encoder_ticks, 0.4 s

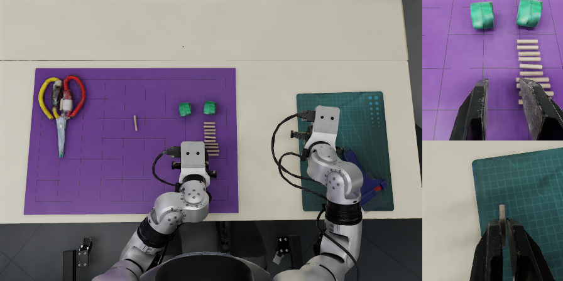R joints -26 -39 -8 -7 73 72 -41, 326 -254 45, 62 -13 -77, -13 -99 6, 4. L joints -21 1 -29 -25 -57 59 77, 279 21 42, 75 0 -66, 0 -100 0, 27. Camera 149 1 864, 18 -2 -98, -1 -100 2
1753,1600,1959,1972,2875,2868,1579,4,1809,2056,1713,1758,1399,2725,2920,27

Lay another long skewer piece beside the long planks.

1790,1519,2061,1842,2829,2867,1746,0,1770,2141,1879,1755,1282,2810,2879,26
